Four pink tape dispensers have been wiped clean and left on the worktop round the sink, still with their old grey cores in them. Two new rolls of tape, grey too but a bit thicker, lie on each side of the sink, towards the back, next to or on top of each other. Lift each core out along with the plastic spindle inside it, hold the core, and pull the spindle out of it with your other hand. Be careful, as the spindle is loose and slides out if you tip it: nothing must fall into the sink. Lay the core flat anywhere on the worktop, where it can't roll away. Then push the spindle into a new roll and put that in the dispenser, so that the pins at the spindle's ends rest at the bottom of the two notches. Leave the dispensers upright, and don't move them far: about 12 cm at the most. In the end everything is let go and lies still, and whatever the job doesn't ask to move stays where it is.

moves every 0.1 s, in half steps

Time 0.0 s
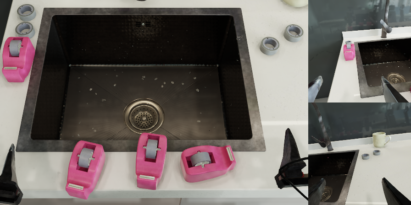C559 R569646321489501599599513511088 L428648315512506599599506488088

R489492500506496494462 L499500518492500500460
R477484498510492487462 L497498535486498500460
R456466497521486473475 L493484568476496502460
R443452496529482464494 L492474592469494501478
R426436493539478454500 L490474620458494501490
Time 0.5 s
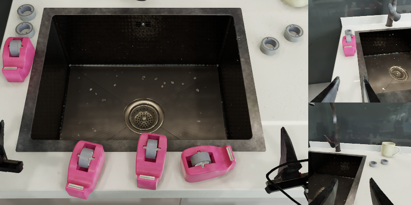C559 R560641321477493597597494523051 L427648329510530595599503489036

R416428492545474447500 L489480633451492503500
R409428491550472442500 L489488639442492503500
R409426488552472442500 L489498633438492501500
R405432484554468444500 L487502629436492500500
R405442484554468444500 L489504625434492500500
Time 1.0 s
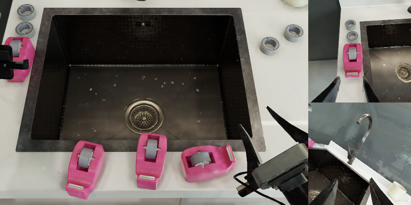C559 R538630319448481583575444534051 L424644365504569572600501494035

R402462484552468442500 L490514606438492501500
R402472484553468445500 L489524587443492501500
R403488485551466444500 L494538541462494499500
R405498484553466445500 L499546504480498500500
R413504484547470451500 L500526492493500499500
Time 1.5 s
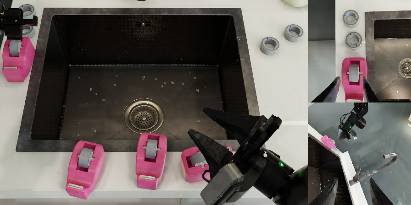C559 R516630317420487559533408524051 L423651380501588548600500497035

R423504485541474457500 L499506499
R446500490530480468500
R460504492522486477500
R477500495512492487500
R490496496507496496500 L501496499
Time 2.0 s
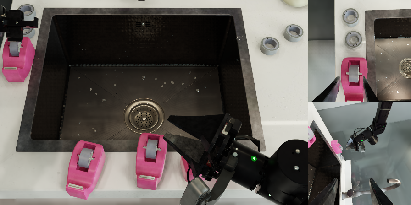C559 R506631316412495548511401509051 L423652380501588548600500497035

R494494497 L501496499
R496492496
R497492497
R497492497
R497492497
R499492499
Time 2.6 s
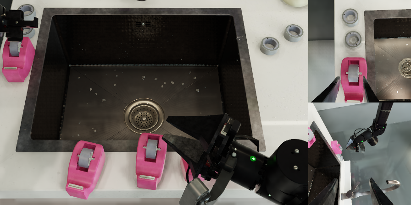C559 R506631315412494547511401509051 L423652380502588548600500497035

R499496499
hold
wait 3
L500514500
L501526499499498501500
L500538500
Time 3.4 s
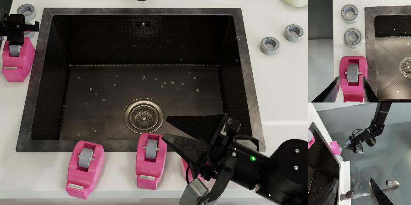C559 R506631315412494546511401508051 L423655379502588547600499497035

L499542501
L497538503
L499526504
L497512506
L499504504
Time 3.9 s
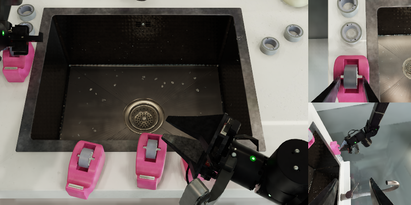C559 R506631315412494546511401508051 L423662379502588547600499498035

hold
hold
hold
L499502501501498501473
L499502501501498501473
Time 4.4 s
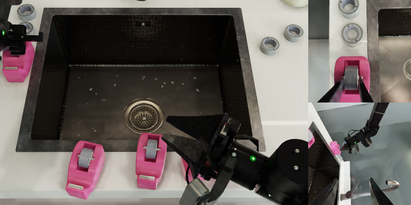C559 R506631315412494546511401508051 L423662379501588548600500498021

L500502500500500500484
L501502499499500499491
L501502499499500499491
L501502499499500499491
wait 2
L501490499
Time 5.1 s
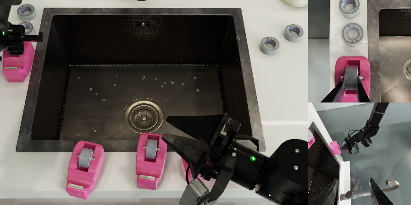C559 R506631315412494546511401508051 L423661379501588548600500499018

L500476500
L506456494503504500490
L514442488504506501490
L550440459513520501490
L583444436523534499490
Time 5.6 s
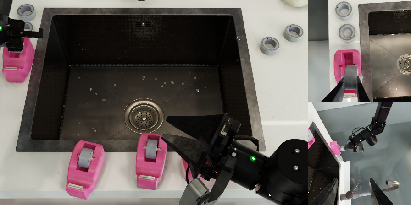C559 R506631315412494546511401508051 L429652373505586550600499491018

L603452421528542497490
L604454425532544495490
L604454425534544494490
L606452424534544491490
L606452424534544488490
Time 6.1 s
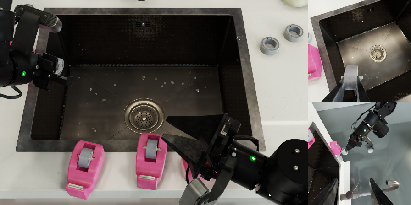C559 R506631315412494546511401508051 L454643352530573561591498458018

L607454423532544487490
L609454421531544482490
L607454420529544481490
L607452420528544480490
L607454420525544480490
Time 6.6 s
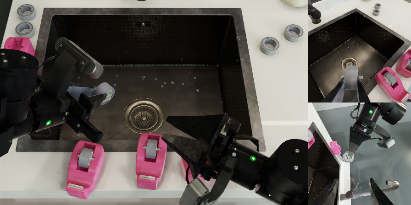C559 R506631315412494546511401508051 L479634331561555557569498428018

L596458426521538481490
L585462434517532480490
L563468455512522484490
L546474469511516488490
L522482488510508493490
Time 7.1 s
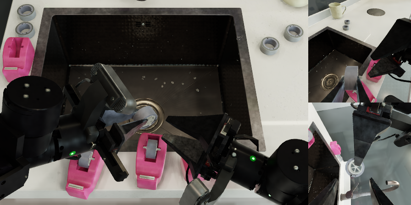C559 R506631315412494546511401508051 L495629318577543546552499415018

L508488497507502496490
L502492504
L502492504
L500492506
L500492506
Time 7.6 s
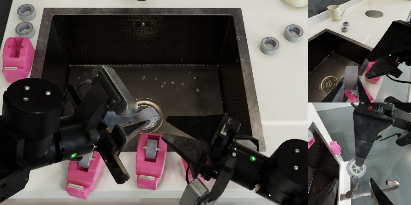C559 R506631315412494546511401508051 L496628318578542546551499414018

L500494506
L500496503
hold
hold
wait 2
R490496507
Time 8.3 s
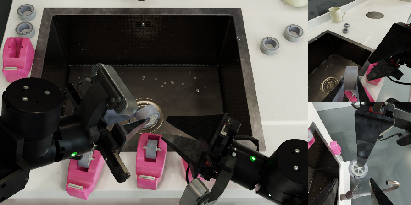C559 R505631315412494546511401508051 L496627318578541547552500415018

R480492512
R468490516
R461492521
R467494521
R475496515
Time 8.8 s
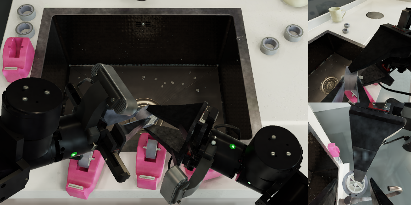C559 R498629319411494546511401509051 L496627318578541547552500415018

R487496507
R494498503
R499500501500500500473
R500500500500500500473
R500500500500500500485
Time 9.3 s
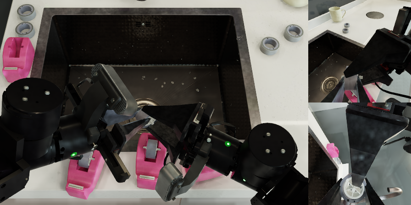C559 R497629320411494546511401508035 L496628318578541547552500415018

R500502500499500499491
R500502500499500499490
R500502500500500500490
hold
hold
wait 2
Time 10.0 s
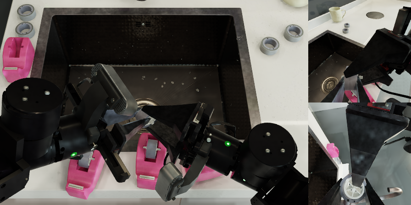C559 R497629320411494546511401508035 L496628318578541547552500415018

L500500500500500500514
L500500500500500500513
L500500500500500500510
hold
hold
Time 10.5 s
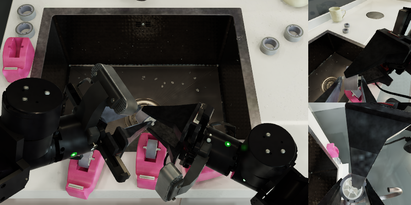C559 R497629320411494546511401508035 L496628318578541547552500415030

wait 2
L488494492
L476488485
L473494488471502489500
L476506493444502480500
L486512500423502471500
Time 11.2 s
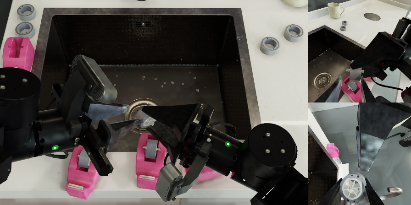C559 R497629320411494546511401508035 L491625317582542540551480416030

L496512502414502465500
L500514506410502464500
L502512504410504464500
L500508506410504464500
L500506506410502464500
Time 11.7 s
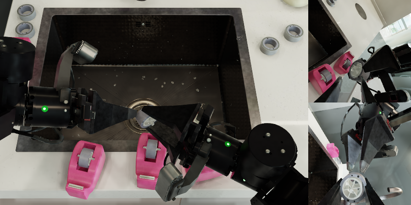C559 R497629320411494546511401508035 L490629320593535513537420452030

L500504508411502462488
L502502510413502461488
L499502507424502466493
L500498506437502473500
L500494503463502484500
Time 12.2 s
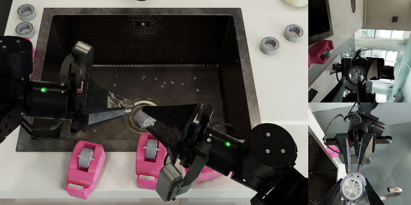C559 R497629320411494546511401508035 L490630323599514499514401503019

L500496500481502493500
L497500497493502499500
L497504497
L500504497
L500502497
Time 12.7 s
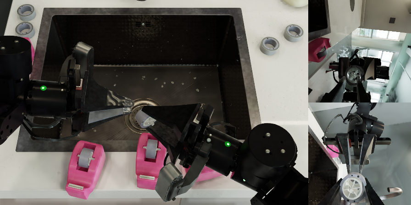C559 R497629320411494546511401508035 L490629323599513498513401508019

hold
hold
hold
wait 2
L506500500
L514500500
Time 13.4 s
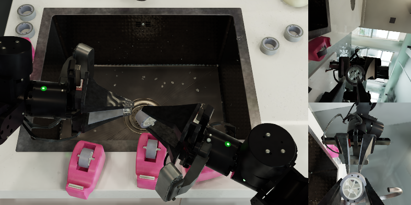C559 R497629320411494546511401508035 L491630323599513498513401509019

L518498501
L518498501
L520500502
L520502502
L520502502
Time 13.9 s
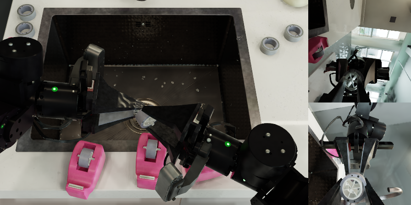C559 R497629320411494546511401508035 L495630322599512497513401509019

L518502501
L511502503
L504502504
L502502504
L502502504
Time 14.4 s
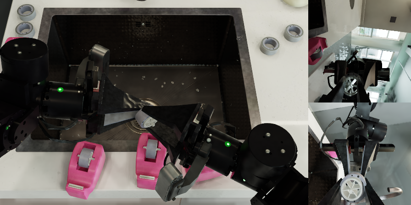C559 R497629320411494546511401508035 L497630322599512497513401509019

L502502504500498500482
L502502504500498500482
L501502501500498500493
hold
hold
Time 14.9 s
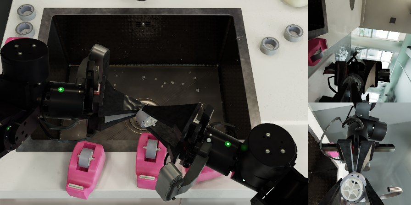C559 R497629320412494547511401508035 L497630322599512498512401509003

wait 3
L495500509
L490500516
L486498523
L482498527
L482500527
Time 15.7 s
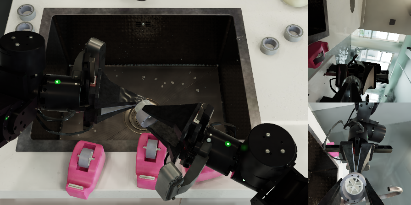C559 R497629320412494547511401508035 L495630327599513499513401509003

L484500523
L489498512
L496496502
L500496497
L500496497
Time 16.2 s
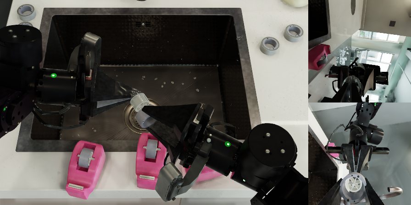C559 R497629320412494546511401508035 L493630329599513499513401510003

L497496497
L499496499
hold
hold
hold
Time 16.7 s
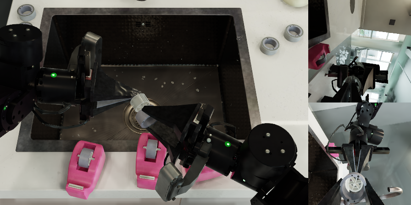C559 R497629320412494546511401508035 L493630329599512498513401509003

hold
R515500493
R531502485
R552512503482512505490
R564522525466526509490
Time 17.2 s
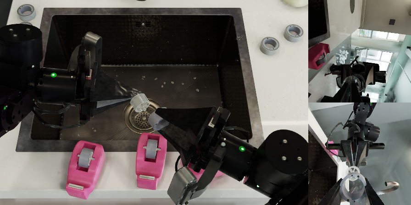C559 R503628319414493550514402511035 L493630329599512498513401509003

R573526551448540517490
R576530565441548521490
R579532570435552524490
R579532570435554524490
R581532569437554525490
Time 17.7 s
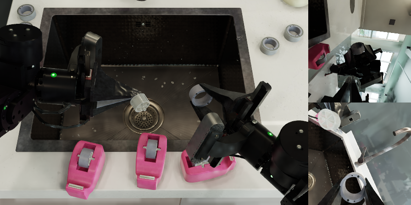C559 R521633333439509579540418540035 L493630329599512498513401509003

R582540567435554524490
R582544565434554526490
R582550562436554527490
R582556559436554527490
R582560559437554525490
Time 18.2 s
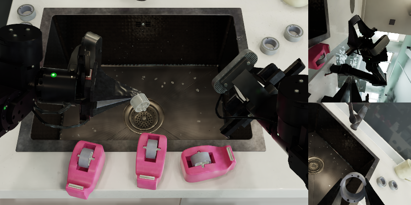C559 R540641349471540587573451547035 L493630329599512498513401509003

R581562558437554525490
R580564555437554525490
R580566552437554525490
R578568549437552525490
R572574544440550525490
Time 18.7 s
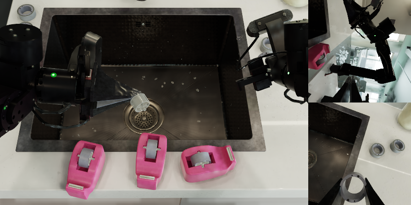C559 R558654364494574567595485526034 L493630329599512498513401509003

R567578539443548525490
R546578522458534518490
R526576505472520512490
R507556496486508506490
R501538496494502503490
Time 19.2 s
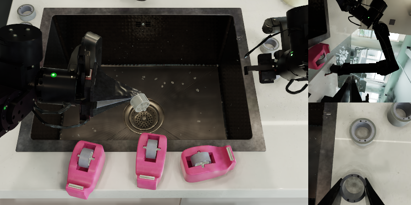C559 R566669369498587548600498508034 L493630329599512498513401509003

R501518499
R501512496
R501506496499500501515
R501506496499500501515
R501504496499502501511
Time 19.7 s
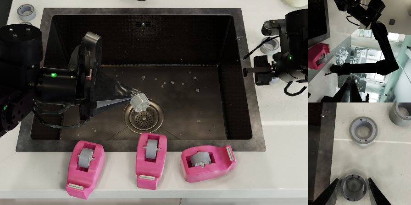C559 R566671369497587549600499508047 L493630329599512498513401509003

R503504494
R503504494
R501502496
hold
R500486497
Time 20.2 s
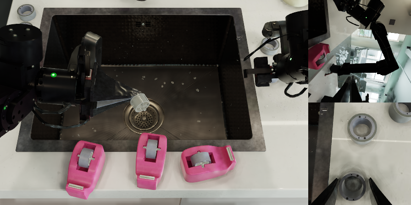C559 R566671368497588548600499507048 L493630329599512498513401509003

R500472494
R502456513
R504446531503500500500
R505464555506502500500
R509488566503502500500
